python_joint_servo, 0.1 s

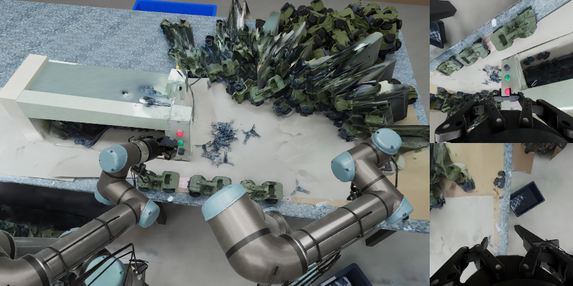R joints 25 -115 124 -98 -90 -147, 250 -525 232, 0 0 -100, -99 13 1, 87. L joints 50 -109 139 -168 -87 -3, 448 115 267, 59 -44 -68, 59 80 0, 64. Camera -202 -26 1269, 54 -3 -84, -5 -100 0
right.servo_j([0.444, -2.014, 2.159, -1.716, -1.573, -2.572])
right.gripper.move(0.087)
left.servo_j([0.871, -1.899, 2.433, -2.934, -1.525, -0.045])
left.gripper.move(0.064)

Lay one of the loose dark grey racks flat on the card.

right.gripper.move(0.088)
left.servo_j([0.643, -2.020, 2.384, -2.749, -1.357, -0.201])
left.gripper.move(0.023)
